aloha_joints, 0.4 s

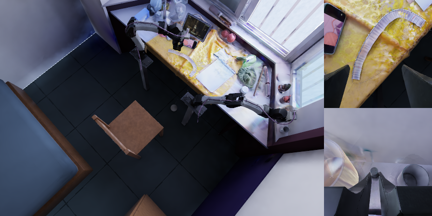R joints -62 144 125 1 -8 -3, 347 -943 152, 56 -77 -31, -81 -59 0, 12. L joints -49 74 70 -43 0 0, 222 73 223, 45 -52 -73, -76 -65 0, 86. Camera -580 -503 1650, 21 20 -96, 70 -71 0
[-0.851, 1.296, 1.228, -0.742, 0.007, 0.003, 0.99, -1.085, 2.508, 2.179, 0.013, -0.133, -0.044, 0.14]

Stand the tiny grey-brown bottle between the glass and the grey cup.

[-0.851, 1.296, 1.228, -0.742, 0.007, 0.003, 1.00, -1.085, 2.548, 2.155, 0.023, -0.109, -0.035, 0.00]
